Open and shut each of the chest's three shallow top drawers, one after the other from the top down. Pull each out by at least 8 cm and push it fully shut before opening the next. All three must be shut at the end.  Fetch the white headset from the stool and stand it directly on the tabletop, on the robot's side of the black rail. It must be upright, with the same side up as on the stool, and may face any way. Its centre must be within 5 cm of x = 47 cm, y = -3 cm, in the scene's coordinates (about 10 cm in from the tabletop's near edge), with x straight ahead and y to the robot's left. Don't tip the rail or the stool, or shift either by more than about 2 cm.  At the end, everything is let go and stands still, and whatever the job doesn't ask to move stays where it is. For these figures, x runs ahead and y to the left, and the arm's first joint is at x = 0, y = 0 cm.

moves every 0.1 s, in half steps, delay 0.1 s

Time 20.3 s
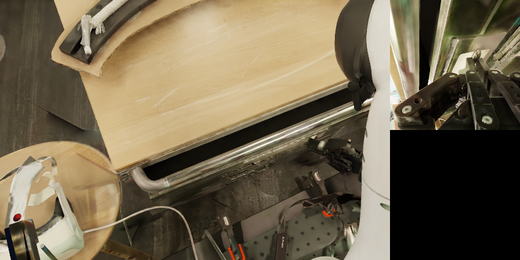C572 R564725316419535547529594479008e566596307

R483500540526504519492
R484500538529504522492
R484500538529504522492
R485498537527502523492
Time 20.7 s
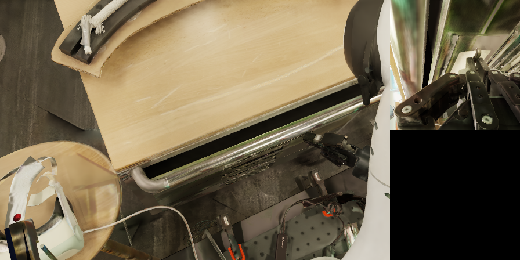C572 R562725320418526551525596490008e570600309

R485498537525502522492
R485498535521502519493
R486498534516504517493
R487498532513504516493
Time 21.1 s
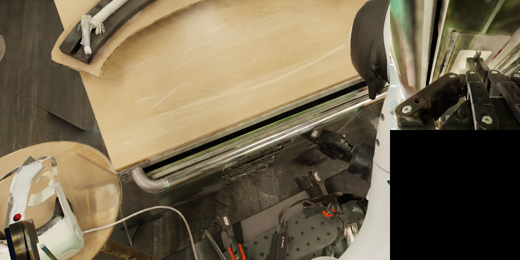C572 R561725323416516552520598501008e574605312

R489498529511504515493
R491498524508504514493
R491498524508504514493
R492498521506504513493
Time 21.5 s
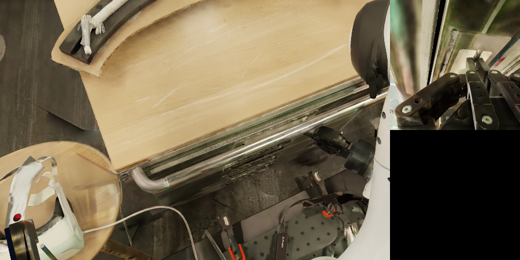C572 R560725326416513552518598505008e575607312

R493498518506506513493
R494498516503506512493
R494498516503506512493
R495498513503506512493
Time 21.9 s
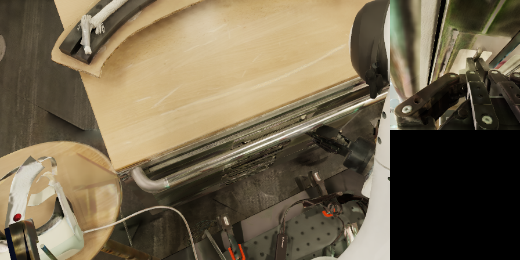C572 R559725327416512552518598506008e575607312

R495498513503506512493
R496498511503504512493
R496498511502504510493
R496498511501502506493
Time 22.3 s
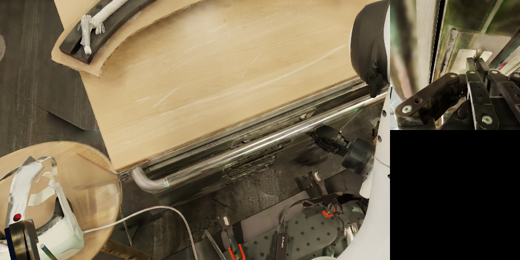C572 R559725327416509554515599507008e576609313

R496498511
R496498511
R496498511
R496498511
R496498511
R496498511
R496498511
R498500505
R500500500
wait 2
R500500500500500500514
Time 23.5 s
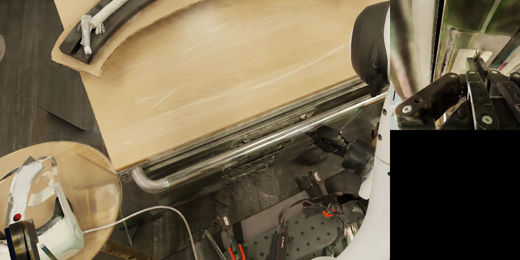C572 R559725327416507554513599507007e576611314

R500500500500500500511
R500500500500500500510
R503508497
R507512495496500495500
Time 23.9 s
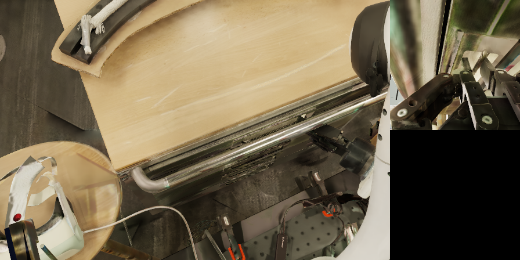C572 R558723328416505555511599509019e576611314

R507510495
R507510495
R507510495
R507510495
R507510495
R505508496
R505504496
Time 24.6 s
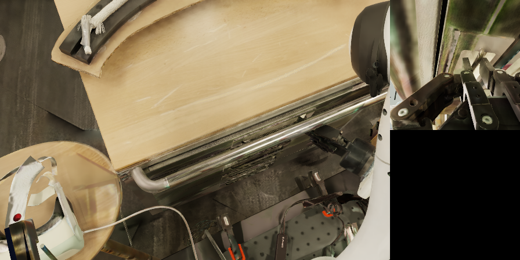C572 R559724327416506554513599508018e576611314

R506502493
R507498491
R509498485
R511496480
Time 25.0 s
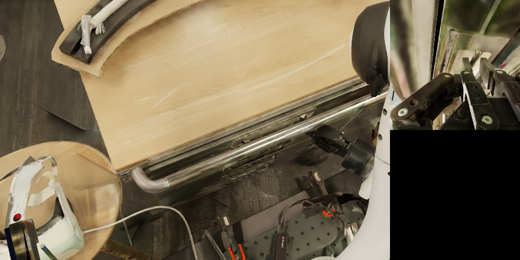C572 R560725327417508555514599507018e577611314

R518496475
R525494472
R531502480497496493500
R534512488497492482500
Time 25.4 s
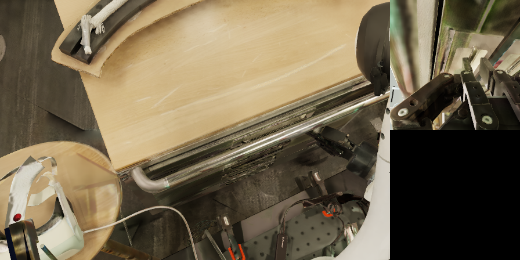C572 R563725326417509556515599506018e578610313

R533520495496490471500
R529520501498486466500
R520518507502482464500
R515518509508482464500
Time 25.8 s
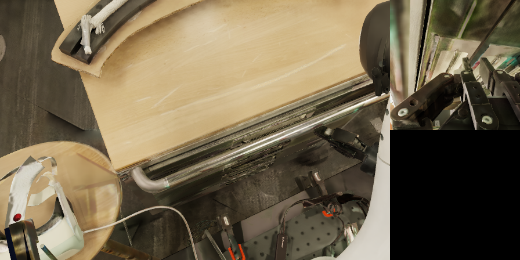C572 R571728326419521554528596504018e577608312

R515518509511482465500
R517520510513482464500
R525522513515484463500
R531522517514486461500
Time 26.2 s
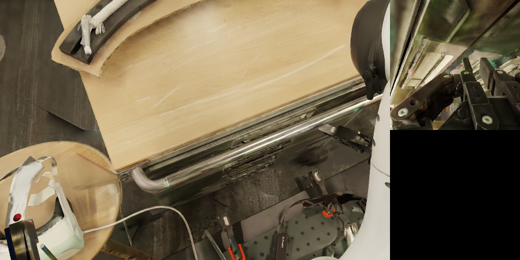C572 R575731327420534550544589510018e573603311

R535524515514488461500
R537526515511490460500
R540530513511490460500
R542534512509490461500
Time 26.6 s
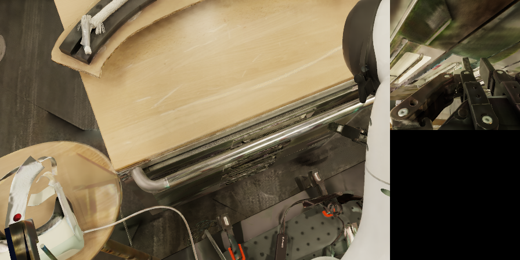C572 R582735329426546549560578516018e570601310

R548540514510490463500
R553548516509488466500
R554554518508488473500
R549558518507486480500
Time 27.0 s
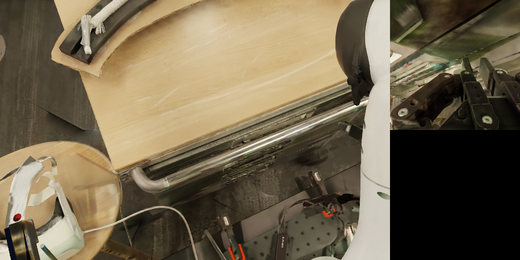C572 R590740331435557549573566520018e568601310

R542560517505486487500
R528552510505488491500
R519550509503490497500
R510546509504490498500
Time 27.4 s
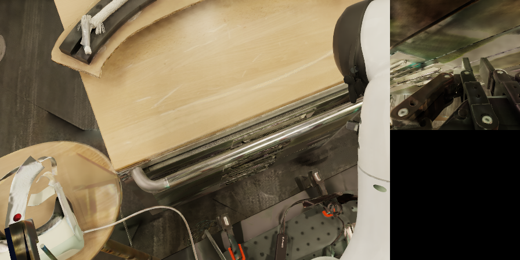C572 R597745333437561548577560523018e569606312

R507544510504490500500
R505540511505490502500
R504538509505490502500
R501536508504490505500
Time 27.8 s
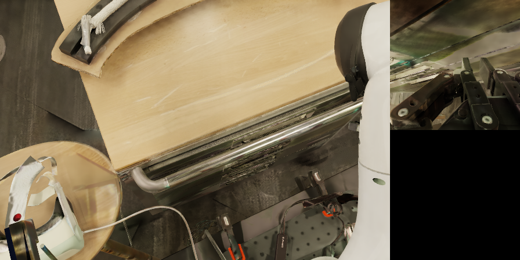C572 R600749334437562547577559524018e571610314

R499534507504490505500
R496532506504490505500
R493526503504492505500
R488520503505492507500
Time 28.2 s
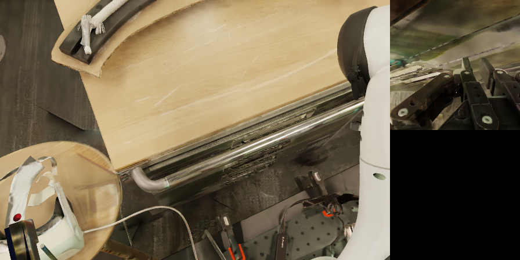C572 R602752335437562546577559525018e573613315

R486516502505492507500
R485514500505492507500
R485512500504492505500
R484512498504492505500
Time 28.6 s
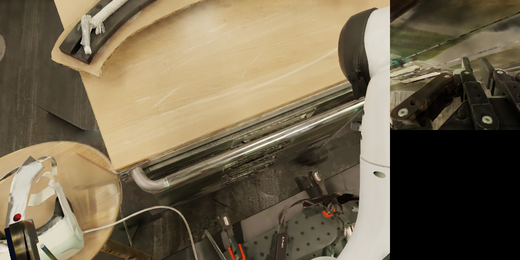C572 R602753336437562546576559525018e573614315

R486512497504494505500
R490510498
R497506497
hold
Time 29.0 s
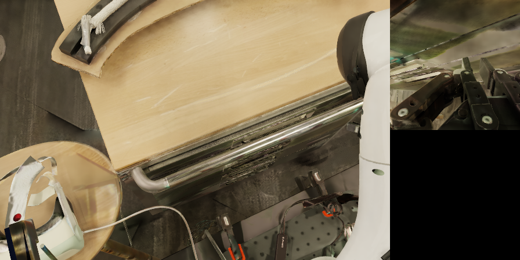C572 R600754335434560546574561528018e574616316

R501496502
R501496502
R499496503
R499496503
R498496501
R498496501
R498496501
R498496501
R498496501
R502500504499500503500e501504502
R503512507500500511500e512536508
R505530511501498523500e526580515
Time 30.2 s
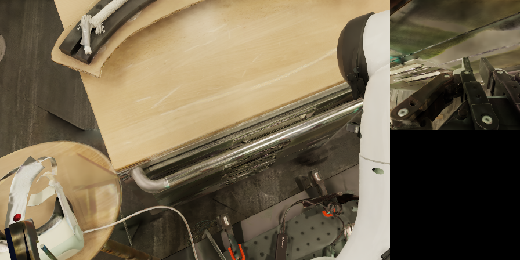C572 R600754336433559546574561529018e575618316

R505554507501498539500e545634518
R505578491498496551500e560682513
R499594468495494559500e568712501
R489596450494492561500e567718484
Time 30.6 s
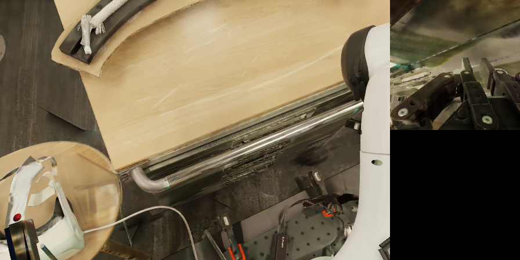C572 R599756338424545548562571532018e580629317

R482586443492490558500e556698474
R481568451491490545500e539654470
R487548471491492530500e521604478
R493530490492494517500
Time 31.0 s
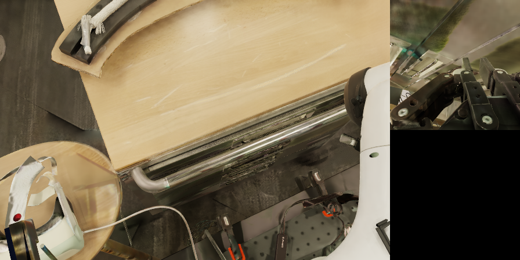C572 R597765330414524546542585533018e588652316

R496518502493496509500
R500510504493496505500
R500510500493498505500
R500510496493498503500
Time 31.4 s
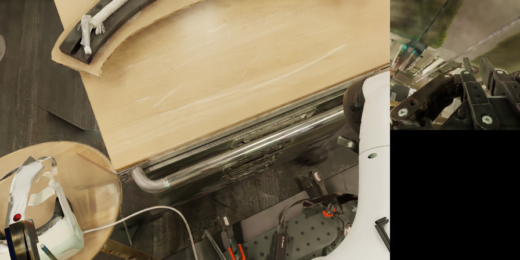C572 R597767331413521544537586534018e589657314

R501510493494498502500
R501510493
R501508493
R498504496
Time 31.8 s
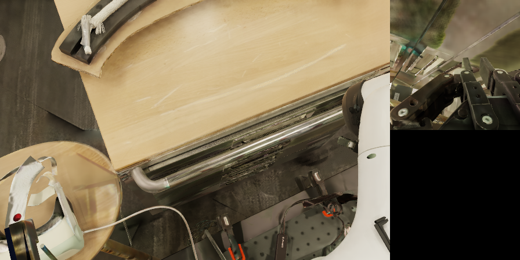C572 R597768330412520543536588532018e589658314

hold
hold
hold
R486502493498500505500e506500498
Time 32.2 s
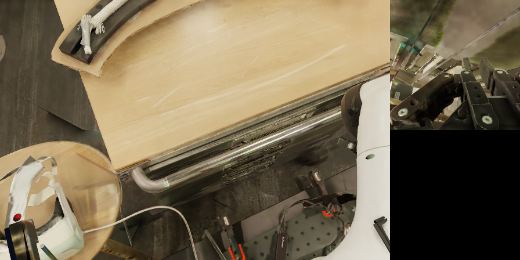C572 R597768330412520543536588532018e589659314

R452504470495502524500e529512487
R408500448495504550500e564524472
R366484438498506577500e599538453
R355454452508508595500e626546433
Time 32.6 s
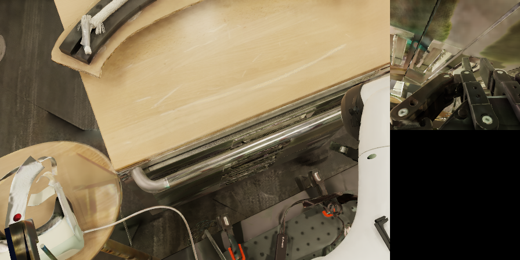C572 R588768325410511541524593529018e591661312

R373418483520512598500e637548419
R412392514533512591500e628542414
R453386533536510574500e609532420
R486408534532508549500e580522437
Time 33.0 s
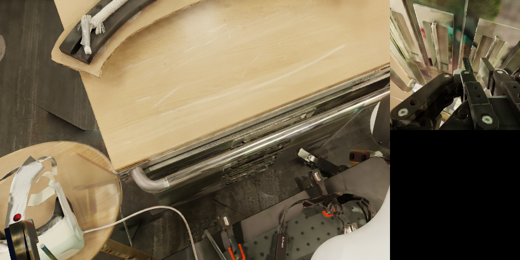C572 R566758321417465544480592534018e606667304

R506444524523504527500e550512459
R511470510514502512500
R508486503509500505500
R504490498505498502500
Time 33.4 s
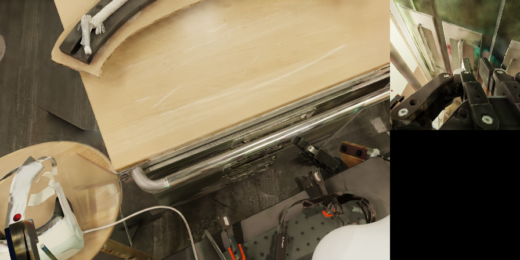C572 R565750324425449543468584544018e613670298

R502490499505498502500
R502490499505498502500
R503492501
R504496500
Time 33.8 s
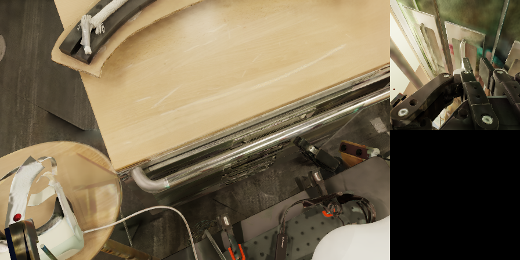C572 R565749324426448541466583545018e614670298

hold
hold
hold
R496502500
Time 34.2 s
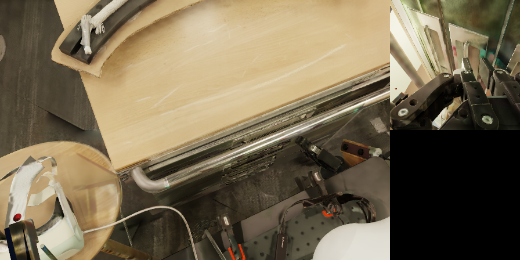C572 R566749324426447541466582546018e615670297

R494502501
R496504500
R496504500
R497504499
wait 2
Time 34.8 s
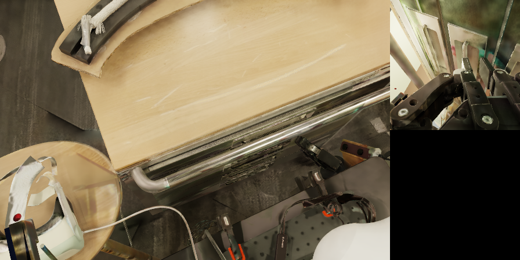C572 R566749324426447541466582546018e615670297

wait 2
R484482503503500501500
R470466506505500502500
R463460510
R460458513
R469460513
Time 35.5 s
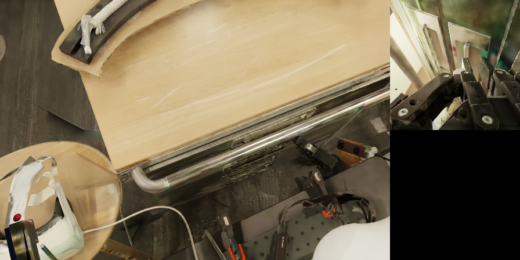C572 R562747325427445540465581547018e614669298

R479466516e503458516
R490474511e507464510
R496480506
R501484506
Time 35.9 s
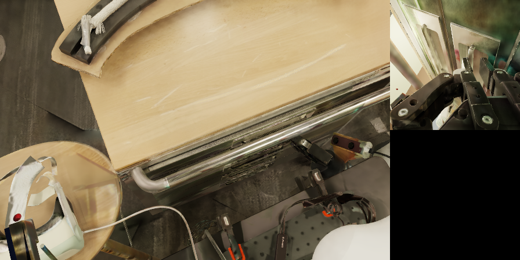C572 R559744327426444539464581547018e613666300

R500486504
R500488504
R502488506
R502490506
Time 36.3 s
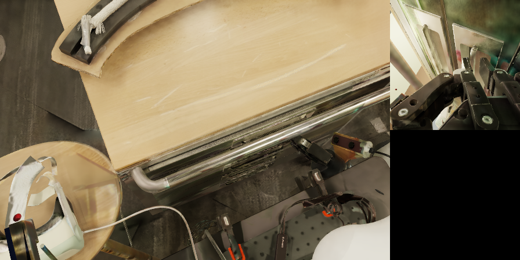C572 R559743327426445539465581547018e613665300

R503494503
hold
hold
R501504497
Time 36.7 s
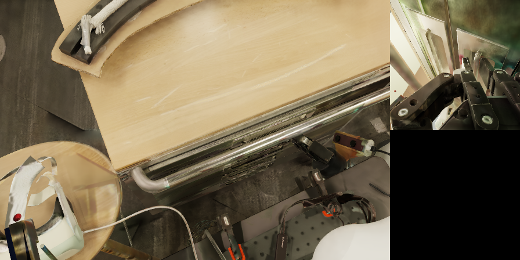C572 R559742328426446540466581547018e614663300

R499504498
R499504498
R499504498
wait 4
R500504500500500500483
R500502500502500499483
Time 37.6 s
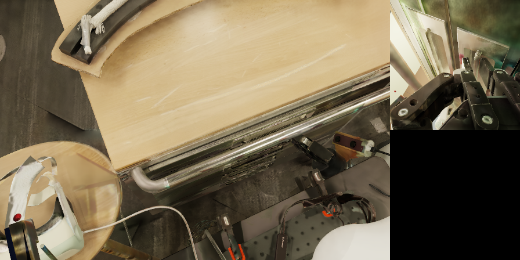C572 R559742327426446540466581547016e614663300

R502502499502500499486
R502498499501500502493
R502498499501500502493
R502498499501498502493
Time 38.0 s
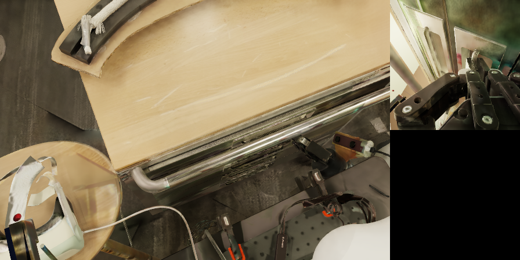C572 R559742327426446540467581548008e614663300

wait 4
R505498496
R507498491
R510498483
R511498476501500502493
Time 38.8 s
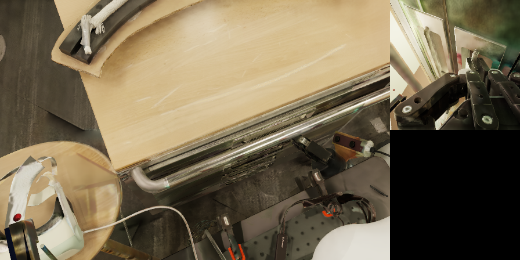C572 R559742327426446540466581548008e614664300

R516498467502500504493
R518498462
R521498458503500503493
R520498456e525510476
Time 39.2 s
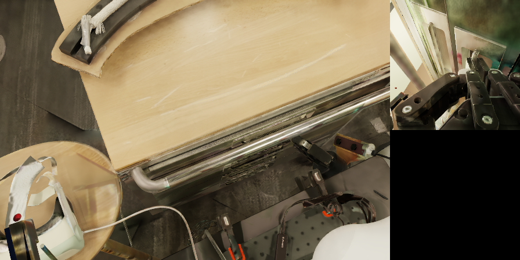C572 R560742325426445539466580549008e614665300

R521498454504500505493e528510473
R521498454504500505493
R522498451
R522498451
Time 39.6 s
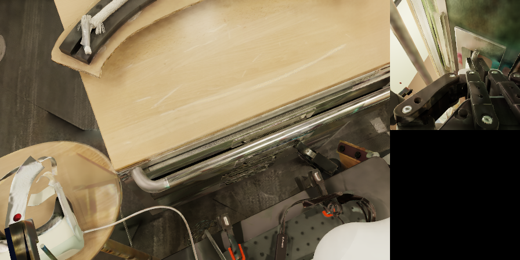C572 R562742319427443537465579550008e617666297

R518498462
R517498464
R516498467e524502479
R516498467e525500476
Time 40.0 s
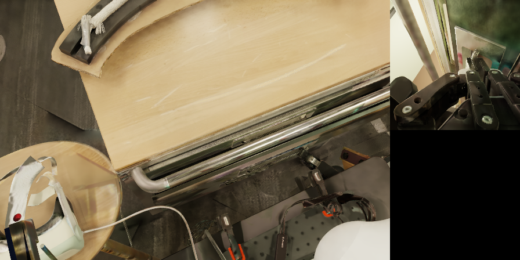C572 R564742315427442537464578551008e619667295

R515498470
R514498472
R513498475
R512498477
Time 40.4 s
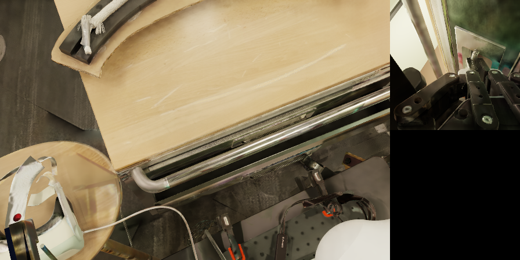C572 R566742311427442536463578551008e620668293

R511498476
R510498478e525494478
R509498481e524494479
R509498485
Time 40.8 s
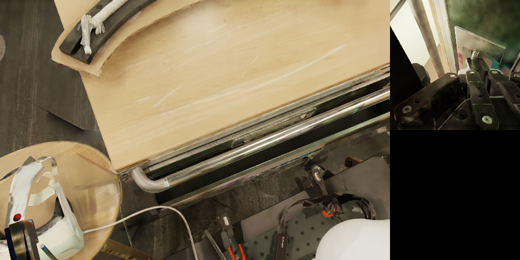C572 R566742309427442536463578551008e622668292

R507498491
R503498497
hold
hold
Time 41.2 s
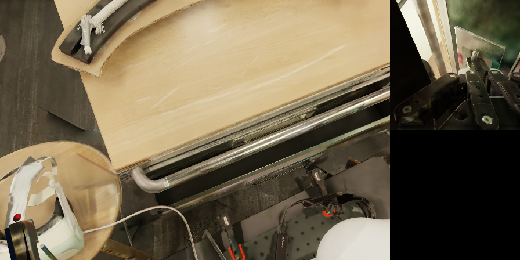C572 R567742307428441536463577552008e623668290

hold
hold
hold
hold
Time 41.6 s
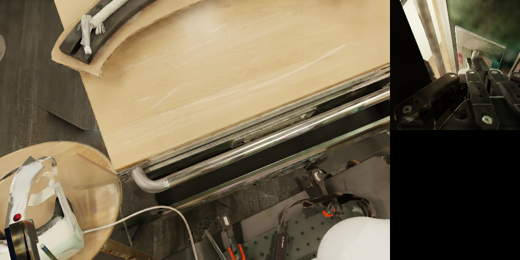C572 R567742307428442537464578552008e624668290

hold
hold
hold
hold
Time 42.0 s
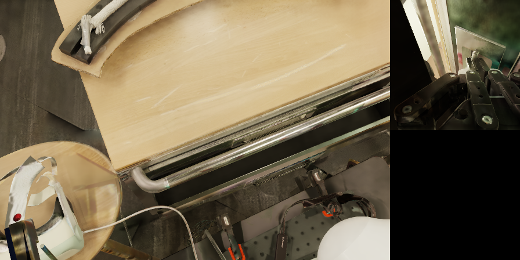C572 R567742307428442538464578551008e624667289

hold
R497498512
R492500523
R487500536
R481500547
R479500557
R477500562
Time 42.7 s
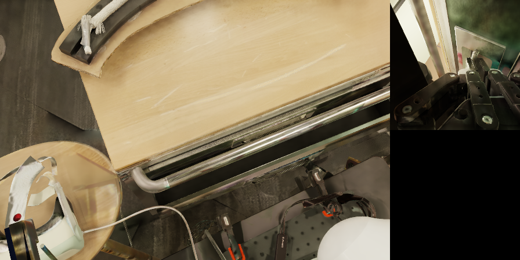C572 R566742309427443537464578551008e624667290

R475500563
R475500563499500498493e487494516
R476500560e489492516
R477500558497500499493
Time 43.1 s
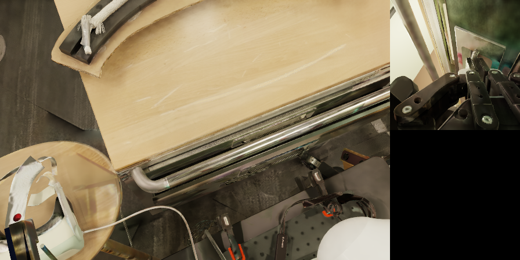C572 R564742315427443537464579550008e623666291

R478500555496502500493
R481500552
R485500541
R486500539496502500493
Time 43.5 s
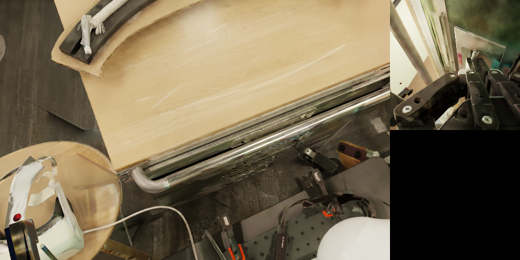C572 R562742321426444538465580549008e623665292

R485500537
R488500533
R488500533
R486500534497504499493
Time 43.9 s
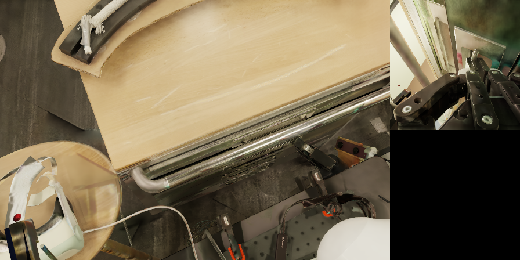C572 R561742323426445538465580548008e623664293

R486500534
R487500536
R488500533
R488500533
